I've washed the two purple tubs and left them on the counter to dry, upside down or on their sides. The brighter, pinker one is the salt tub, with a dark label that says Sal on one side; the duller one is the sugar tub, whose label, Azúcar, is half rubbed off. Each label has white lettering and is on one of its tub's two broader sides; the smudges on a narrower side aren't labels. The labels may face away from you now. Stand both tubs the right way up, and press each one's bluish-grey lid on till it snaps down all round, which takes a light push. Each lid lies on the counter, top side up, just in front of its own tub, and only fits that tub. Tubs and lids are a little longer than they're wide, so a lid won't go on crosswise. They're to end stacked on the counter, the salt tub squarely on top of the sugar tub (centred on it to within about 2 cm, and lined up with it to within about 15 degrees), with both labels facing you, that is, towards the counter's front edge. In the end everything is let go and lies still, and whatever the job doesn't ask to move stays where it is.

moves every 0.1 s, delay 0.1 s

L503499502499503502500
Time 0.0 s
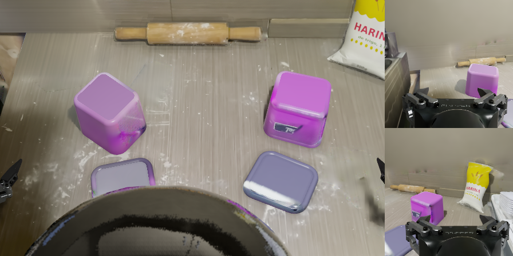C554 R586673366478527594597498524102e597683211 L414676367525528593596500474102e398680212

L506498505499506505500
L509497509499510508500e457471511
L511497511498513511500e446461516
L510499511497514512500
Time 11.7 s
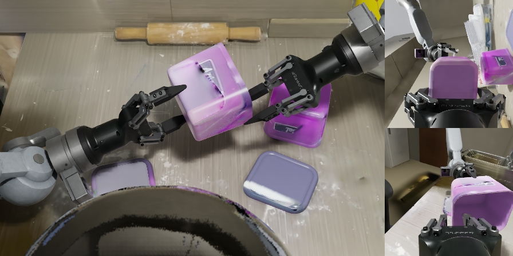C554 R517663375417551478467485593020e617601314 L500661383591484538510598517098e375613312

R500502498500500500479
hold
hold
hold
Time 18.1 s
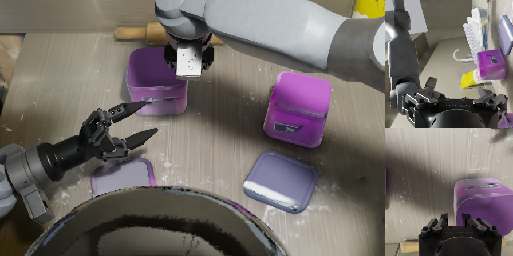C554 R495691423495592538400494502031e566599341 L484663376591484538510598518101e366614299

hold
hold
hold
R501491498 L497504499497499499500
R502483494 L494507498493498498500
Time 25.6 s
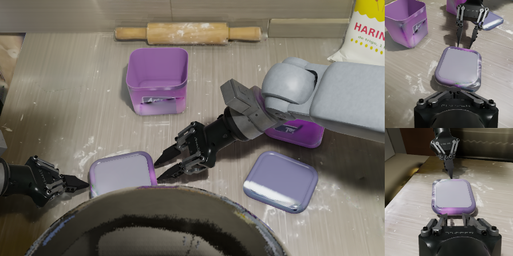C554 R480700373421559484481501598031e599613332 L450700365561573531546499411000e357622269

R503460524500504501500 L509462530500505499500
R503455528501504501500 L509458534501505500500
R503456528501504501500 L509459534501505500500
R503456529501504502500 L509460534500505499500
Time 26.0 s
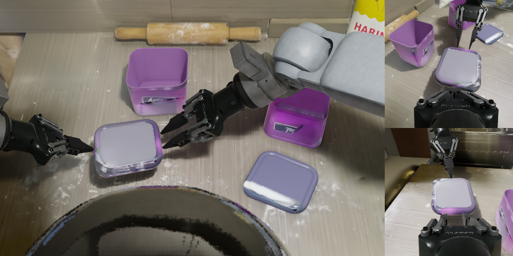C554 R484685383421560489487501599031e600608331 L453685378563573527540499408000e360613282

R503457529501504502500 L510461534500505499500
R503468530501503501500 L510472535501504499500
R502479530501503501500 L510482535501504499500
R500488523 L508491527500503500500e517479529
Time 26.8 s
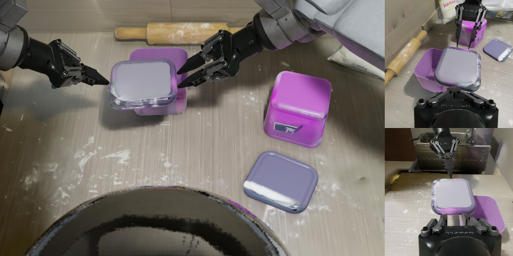C554 R492673406420559498498500600031e595606333 L460674404566573520530500405000e375599308

R500500525 L510502529500503499500
R500500522500502501500 L509501525
R498500517 L508501520500502499500
R497499510 L507500512
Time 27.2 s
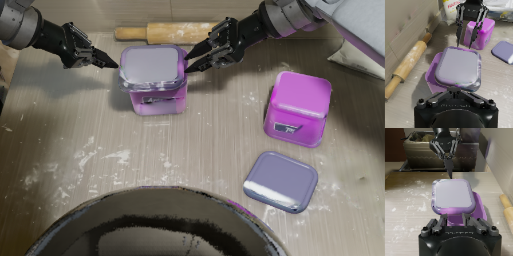C554 R494674416420560501501500600031e590609336 L463675414566573518527500404000e383599318

R496501508 L506502509
R496503506500500501500 L506504508500502499500
R497504505 L507504507
R496502504500500501500 L507503506
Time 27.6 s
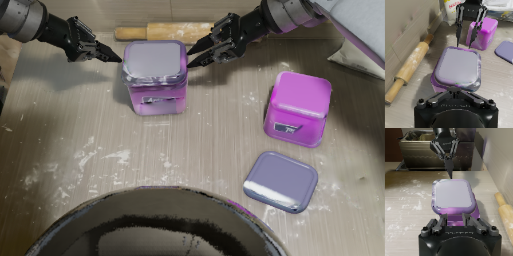C554 R495675419420560502502500600031e588611338 L464677418567572518526500403000e386600322

R496502504 L506502505
R496503504500500501500 L506503505
R496503504 L507503505
R496502502 L507502504500502499500
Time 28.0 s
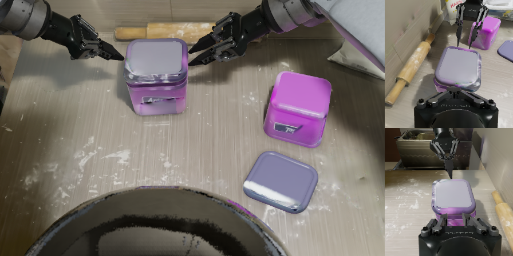C554 R496677422420559502503500600031e586612338 L465678421567572518526500403000e388601324

R495500500 L506500501
R495499498 L505499499
R495499498 L505499498
R495499498 L505499498
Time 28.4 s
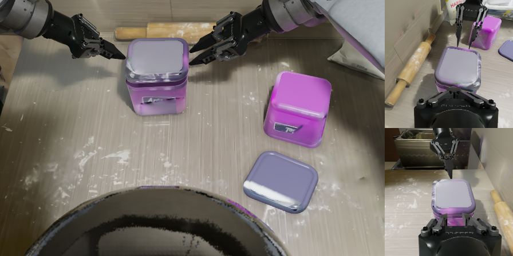C554 R496677422420559503503500600031e586613339 L465678421567572517525500403000e389602325

R495499497 L505499498
R495499497 L505499498
R495499497 L505499498
R495499498 L505499498
R494501498 L505502499
R494503498500501500500 L504504499
R494506497 L504507499499502498500
R494507496 L505509499
R495506497 L506507499
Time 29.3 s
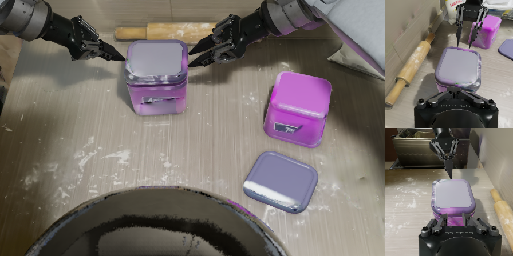C554 R495679422420560504504499600031e586613338 L464681422568572516524499403000e390603325

R495505497 L506503498
R498504498 L504501499
R500503499499500500500 L501501500500500500500
R503498500 L495497501
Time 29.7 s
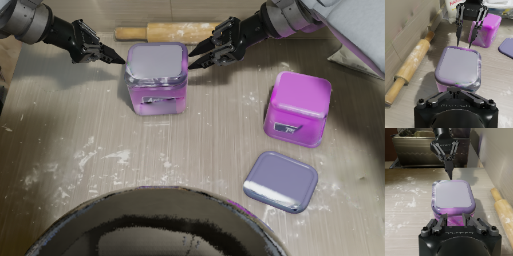C554 R495680422420560504504500600031e586613338 L464682421568572516524499403000e390604326

R506493501 L489494501
R499488501 L483488502
R492485502 L479485502
R478490500 L485488502
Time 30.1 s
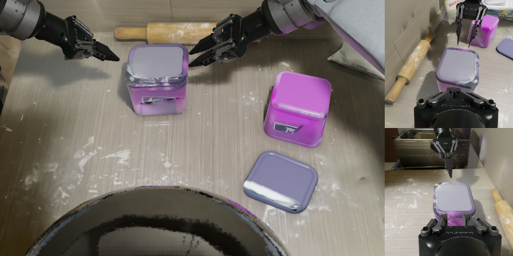C554 R495676422420559503504501600031e585612339 L460677421568571515523499403000e389603325

R467496498 L491494502
R475499496 L495499501
R482504497 L495500501
R484508501500501499500 L496501501
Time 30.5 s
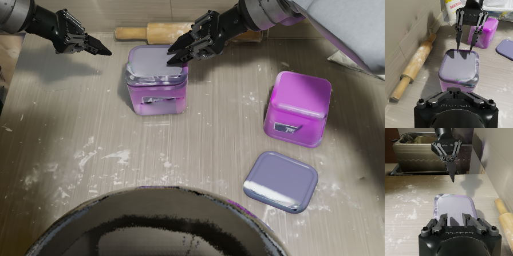C554 R485675422420559504504500600031e581611340 L458676422568571516523499403000e389602324

R487508499 L497501501
R495511499 L497501501
R501514501500501499500 L497501500
R502515499499500498500 L498501500
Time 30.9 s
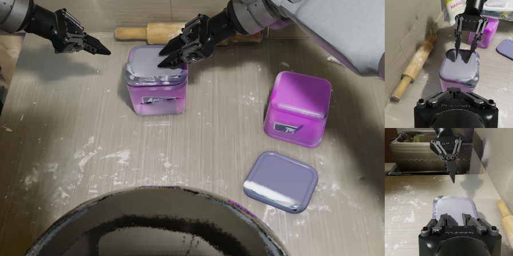C554 R481678421420560504505500600031e579613341 L458676422568571516524499403000e388602324

R503513498
R503515498e501510501
R504517498499500497500e502510501
R505519497498500497500
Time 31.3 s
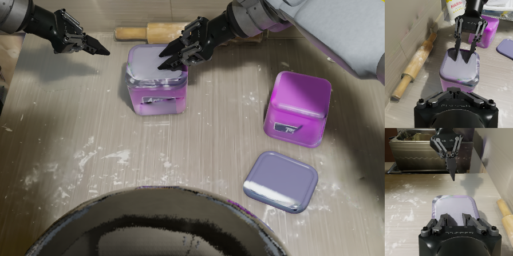C554 R481680421420560503504500600031e579614341 L457676422568572516524499403000e388602324

R505518497498500497500
R505519497498500497500
R505518496498500497500
R505518496498501497500
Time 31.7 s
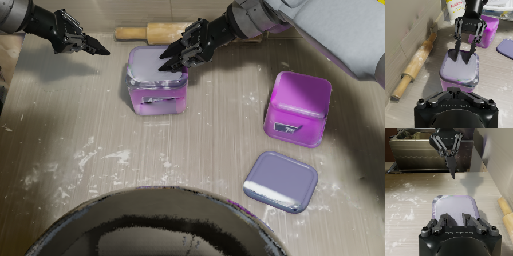C554 R481680421420560503504500600031e579615341 L457676422568572516524499403000e388602324

R505518496498501497500
R505518496498500497500
R505518496498500497500
R505518497498500497500
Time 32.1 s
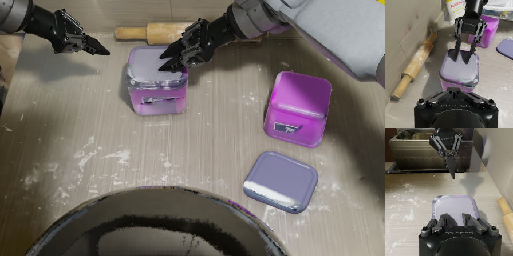C554 R481680421420560503504500600031e580615341 L457676422568572516524499403000e388602324

R505518496498500497500
R505518496499500496500
R505518496499500497500
R505518496498500497500
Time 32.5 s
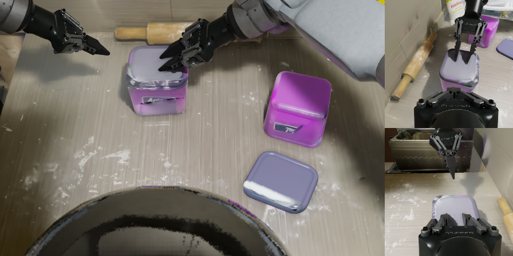C554 R481680421420560503504500600031e580615341 L457676422568572516524499403000e388602324

R505518496498500496500
R505518496498500496500
R506506497499501497500
R508495498
R521487496499501496505
R532481497500503496505
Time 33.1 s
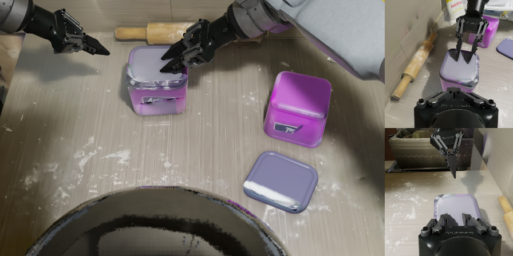C554 R483678420422563503505502600032e583612339 L457676422568572516524499403000e388602324

R538487496500503494512
R538498493500503493509
R537502492499503493506
R524502496499502496500
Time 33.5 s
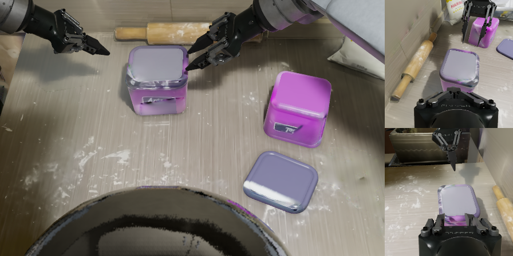C554 R499675417428569506510501600043e591605335 L457676422568572516524499403000e388602324

R523501496500502496509
R530503492499502494509
R539501494499503493506
R524501496499502496500
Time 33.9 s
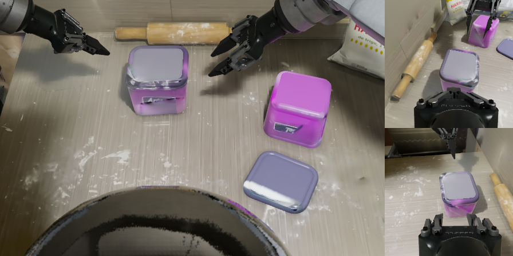C554 R510675414433574507513502599052e597602330 L457676422568572516524499403000e388602324

R523500496499502496509
R531502493499502494509
R539500494500503493506
R524501496499502495500
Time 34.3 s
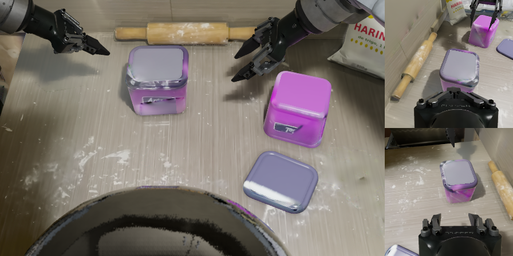C554 R521675412439579508516502599060e602598326 L457676422568572516524499403000e388602324

R522501495499503495512
R531502494499504492512
R539500494499504491509
R523500496499502495500
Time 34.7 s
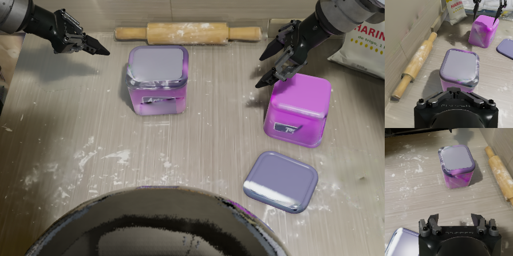C554 R532675409447584509520502598071e606594322 L457676422568572516524499403000e388602324

R523501496499503493515
R532502493498505490515
R535499493499505490510
R524501496499503493500
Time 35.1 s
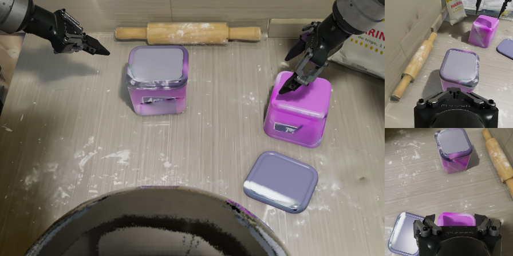C554 R543675406457590510526501597086e608591318 L457676422568572516524499403000e388602324

R518501496499502495515
R519501496499503494515
R519500497499503494511e497485494
R516500497500502495500e495485495
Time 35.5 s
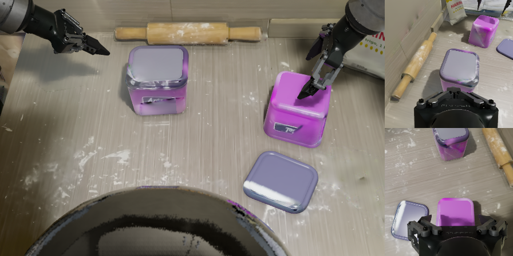C554 R549675404464593510529501596101e608587316 L457676422568572516524499403000e388602324

R513501499500501496500
R510501498499501497500
R510501499500501497500
R510500500500502497500
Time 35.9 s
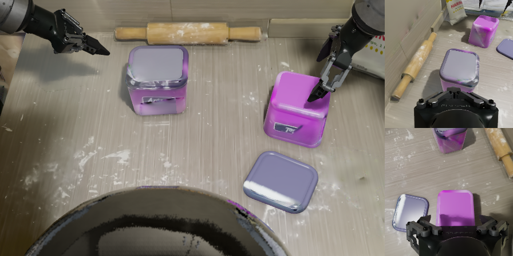C554 R553676404468594510530500595101e607583315 L457676422568572516524499403000e388602324

R509500499500502497500e493488497
R510501499e491486498
R507500500
R505501500
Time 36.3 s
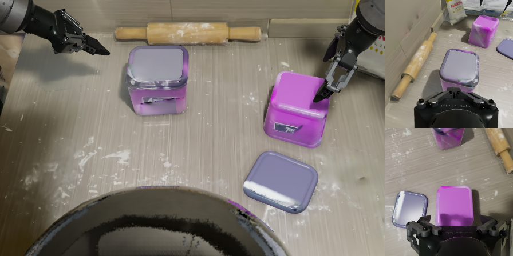C554 R556676403471595510531500595101e605580314 L457676422568572516524499403000e388602324

hold
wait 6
R498508502500500499500
R495515503500499499500
R491527501
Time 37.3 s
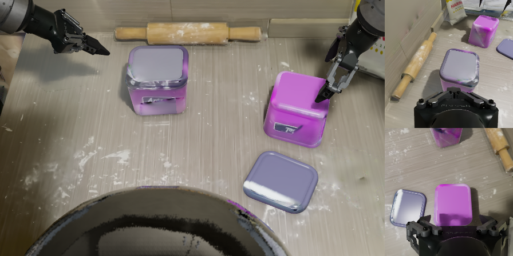C554 R556678404472595510531499595101e604581315 L457676422568572516524499403000e388602324

R489533502499499500500
R491523499e490503510
R493517500e490500508
R496517503
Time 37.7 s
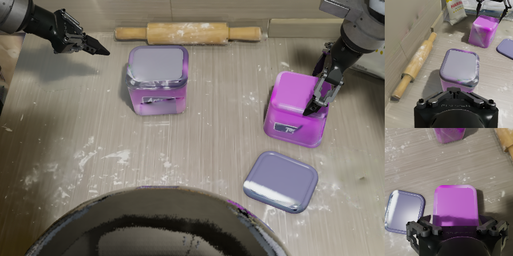C554 R552688405472595510530499595101e602584319 L457676422568572516524499403000e388602324

R497513500500500500479
R499506499499500500479
R499501499500500500482
R499501499500500500482
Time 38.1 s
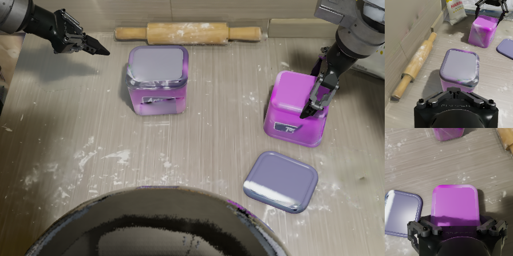C554 R552691405472595510530499595098e601584320 L457676422568572516524499403000e388602324

R499501499500500500482
R500493499499500502490 L503496496501500497514
R500485499499500504490 L506491491502501493506
R493472501500500509490 L512483484504503487500
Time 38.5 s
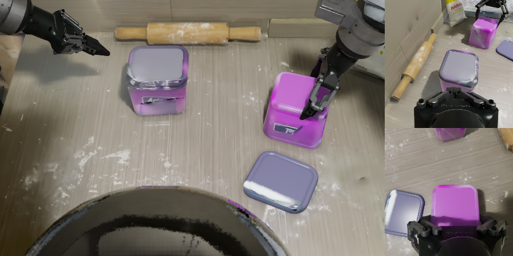C554 R552689404470595508530501595098e602584319 L458674420571568517524499403006e386603322

R485462501500500513490 L516478480505505484500
R478464499500500514490 L515482479504505485500
R474469498500500514490 L515483480503504486505
R475475496499500513490 L512486483503503488505
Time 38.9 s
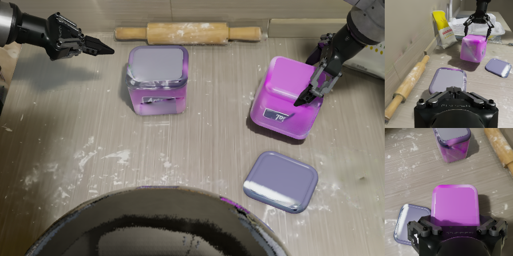C554 R544677403452588508529508595098e606585316 L463665413585549516518500402002e379607316

R474476495499500513490 L511486483503503488506
R472476494499500514490 L513484482503504487505
R473477494499499513490 L512486483503504489500
R473477494499499513490 L512486484503504489500
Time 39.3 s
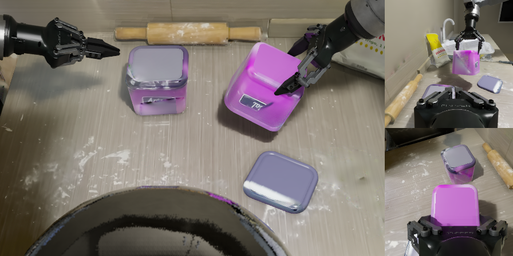C554 R533668401437577507527514595098e609587315 L467659407593533514514502401007e375611312

R471476493499499514490 L512483483503504487500
R474478494499499513490 L510486483502503488500
R470475493499500515490 L512483481503504486500
R465471492499500518490 L516478477505505483500
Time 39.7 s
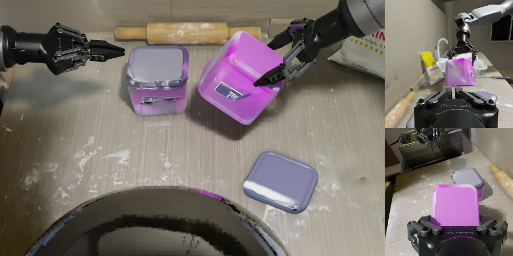C554 R522659399423563506524521595098e611591314 L471651400599514510510504401007e372616310

R468474492498499520490 L516479475505505483507
R474480493498499520490 L515478475504505483507
R482487495498500519490 L513482477500503485507
R486489496498500519490 L510488478496502488500
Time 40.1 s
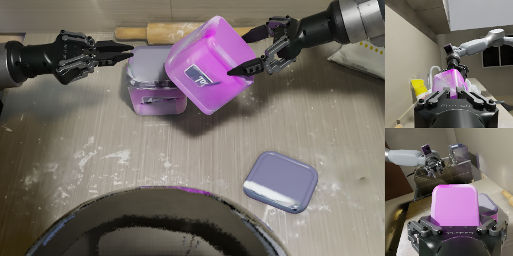C554 R511650397408539504516528595098e614598315 L476642391599489505506506400014e370620307

R487490497498500520490 L504496481490500493507
R487490496498500520490 L501501483484499497506
R488491497498500518490 L499503484484498499509e490492481
R490492497498499515490 L501502486487499499506e493491484
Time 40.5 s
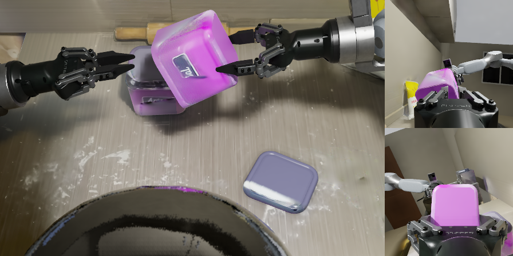C554 R505647396401513504508533594098e616608317 L476642385598485510508487401023e367621302

R492493498499499512490 L501502488489500499500
R495494500500500507490 L501501493493500500500
R495494499499500506490 L500500495494499500505
R493491499499500509490 L500500494493499500505
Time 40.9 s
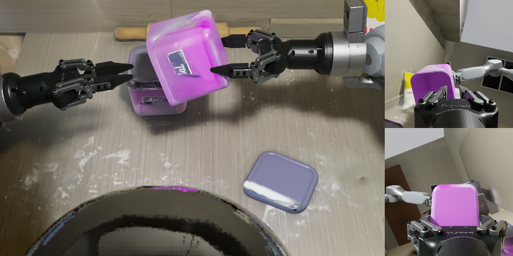C554 R503646395400501504504535594098e616614319 L476643382598487513509474404027e365619297

R492493498500499510490 L500501492492499499500
R493494498500500509490 L500500492492499499500
R495494500499500507490 L501501493494499500500
R497495499500500504490 L501499497
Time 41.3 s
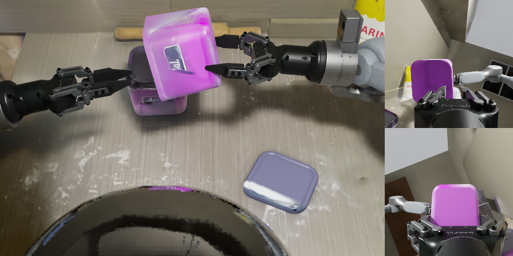C554 R501645395401489503499536593098e615618320 L475644379598489516511464407030e363619293

R498495500 L502498498
R499495501
R500496501
R500496501
R500496501
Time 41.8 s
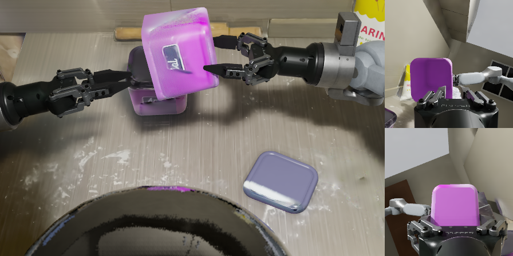C554 R500644395401488503499536593098e615619320 L475644379598488516511464407030e363619292

R500498500
hold
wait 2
L506499502
L513498504500501499500
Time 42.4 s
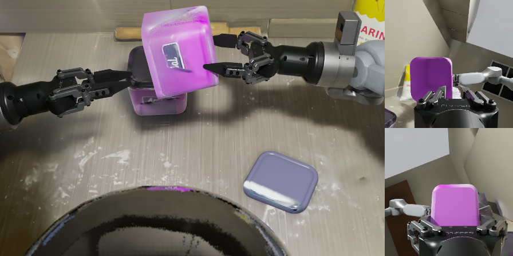C554 R500644395401488504499535593098e615619320 L476644379598488516511463408030e363619294

L524497504
L528498506
L525498504
L521498502
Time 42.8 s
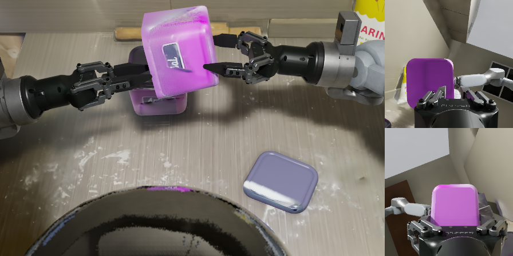C554 R500644395401488504499535593098e615619320 L486642381598488515510463407030e365618298

L511500501500500500469
Re498496501 L505500499500501500469
Re498496501 L501501500500500500481
hold
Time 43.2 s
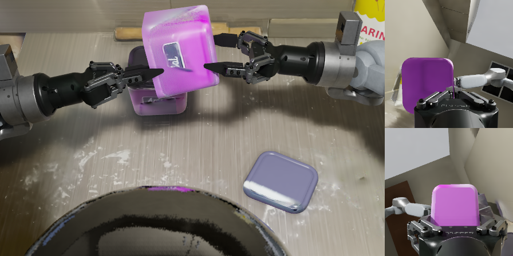C554 R501644395401487503499535594098e614618320 L488642381598488515510463407003e366618301

hold
hold
R500501500499500499514
R500500501
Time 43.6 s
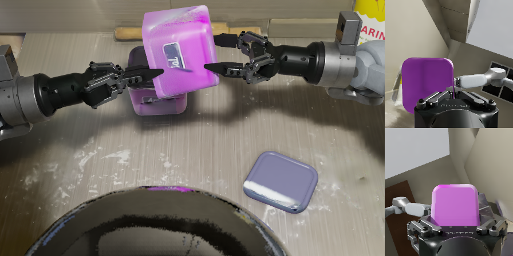C554 R500644395401488504499536593099e614618321 L488642381598488515510463408003e366618301

hold
hold
hold
hold
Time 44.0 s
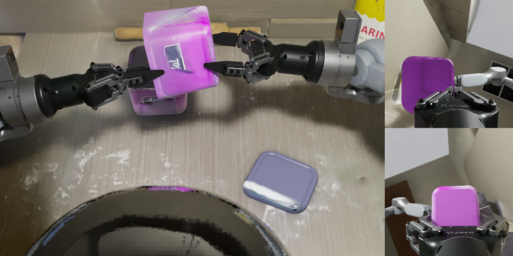C554 R500643395401488504499536593101e615618320 L489642381598488515510463408003e366618301

R509502499
R518503499
R530505501 L499499502
R536506502 L498499502500500501497
R527506503 L498500501
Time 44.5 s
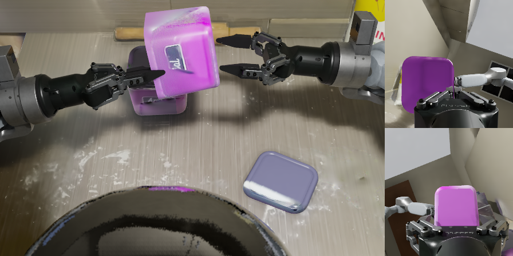C554 R510644394401488502498536593101e617618318 L488642382598488516510463408003e367618301

R519506503 L498499500502502505497
R518505501 L496501502502503509497
R513505502 L493500507503503514497
R505504502 L492502507503505518497
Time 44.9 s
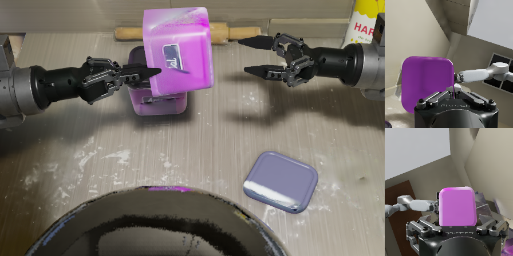C554 R517645394401488503499536593101e619618316 L487644383599501512512467406003e367615301

R500503500 L491499508504505518497
R500503500 L491500510504504518497
R500503500 L491502509503504518497
R500502500 L491501509503504518497
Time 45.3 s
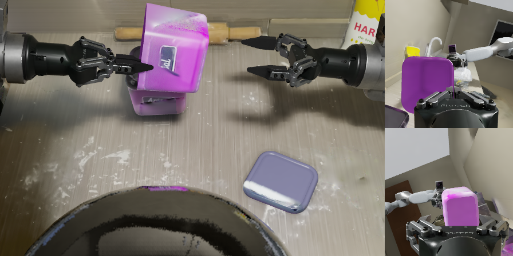C554 R517645394401488503499536593101e619618315 L483645386596527506512476404003e370607303

L491501509503504519497
L491501509504504519497
L492501510504504518497
L492502510503504518497
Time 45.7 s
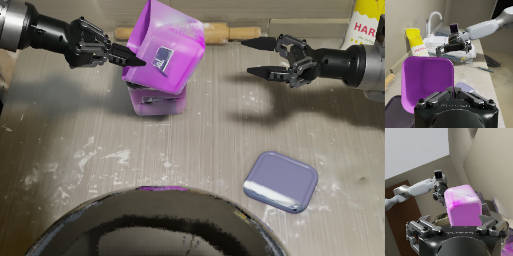C554 R517646394401488503499536593101e619619315 L480646389586552502511486402003e375598308

L494502512502503519497
L496502514502502519497
L498503515502502519497
L498504515502502519497
